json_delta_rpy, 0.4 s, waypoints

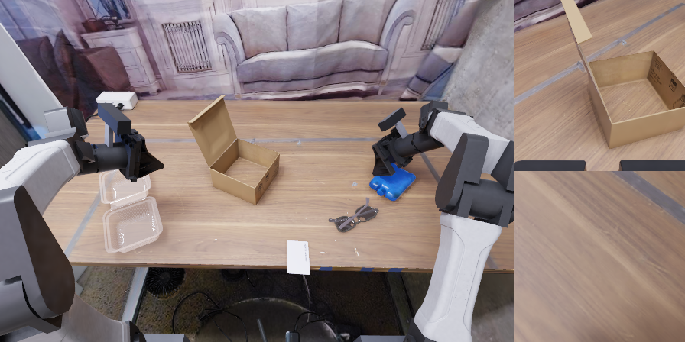R 517 -359 29, 46 42 -78, 68 -74 1, 74. L 390 271 165, 63 -65 -42, -71 -70 1, 0. Camera -62 24 622, 69 1 -72, 1 -100 -1

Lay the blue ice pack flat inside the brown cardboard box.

{"right": {"position": {"x": -80.8, "y": -64.5, "z": -1.1}, "rotation": {"roll": -7.6, "pitch": 10.4, "yaw": -22.3}}, "left": {"position": {"x": 0.0, "y": 0.1, "z": 0.0}}}
